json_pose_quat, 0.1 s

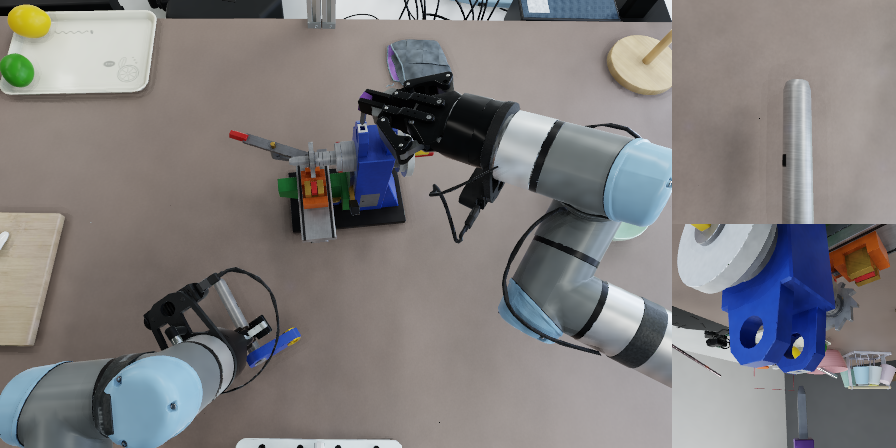R 542 -68 314, 51 79 -34, -84 54 2, 13. L 279 118 58, 30 -11 -95, 51 -82 25, 20. Camera 211 -16 774, 34 -2 -94, 0 -100 1
{"right": {"position": [0.542, -0.068, 0.314], "rotation": [0.501, -0.387, 0.721, 0.280], "gripper": 0.013}, "left": {"position": [0.279, 0.118, 0.058], "rotation": [0.095, 0.945, 0.285, 0.130], "gripper": 0.020}}

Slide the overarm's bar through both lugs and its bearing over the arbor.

{"right": {"gripper": 0.000}, "left": {"position": [0.297, 0.112, 0.070], "rotation": [0.103, 0.959, 0.209, 0.163], "gripper": 0.000}}
